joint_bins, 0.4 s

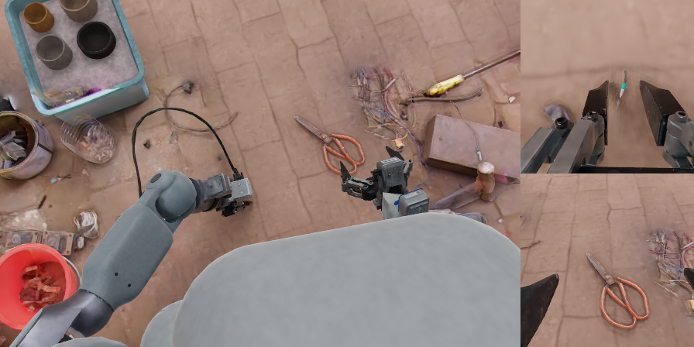R joints -114 73 28 123 12 -15 3, 306 -220 232, 81 10 -58, 13 -99 1, 101. L joints 57 -62 15 -80 17 17 45, 295 31 11, 4 -51 -86, -100 -8 0, 26. Camera 98 35 1189, 21 -4 -98, -17 -98 0

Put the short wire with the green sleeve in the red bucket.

128 128 128 128 128 128 128 255 127 127 128 128 128 127 128 66
